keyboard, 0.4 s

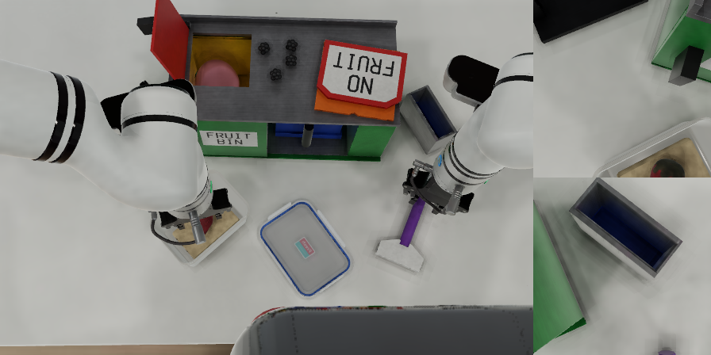R 222 742 218, 2 100 3, 91 0 -41, 29. L -90 712 188, -2 100 8, 96 0 28, 46. Camera 791, 0 95 32, 100 0 0

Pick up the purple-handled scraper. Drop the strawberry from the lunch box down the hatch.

R> a1 f28 s2 L> f28 w1 x1
